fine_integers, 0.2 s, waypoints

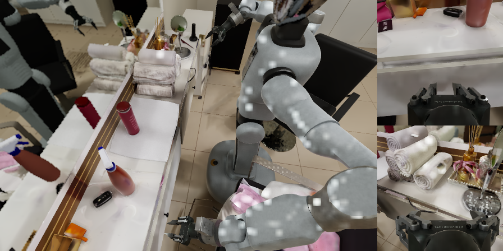R 295 -445 467, 71 34 -61, 41 -91 -2, 102. L 324 606 287, 77 0 -64, -5 -100 -6, 34. Camera 225 691 1111, 10 -58 -81, -99 -17 0
29531,-44487,46681,-25953,-5474,-12597,10180,32370,60583,28738,-28119,1153,-13123,3384

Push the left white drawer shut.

29531,-44487,46681,-25953,-5474,-12597,10180,32010,60762,28691,-28146,1154,-13038,3454
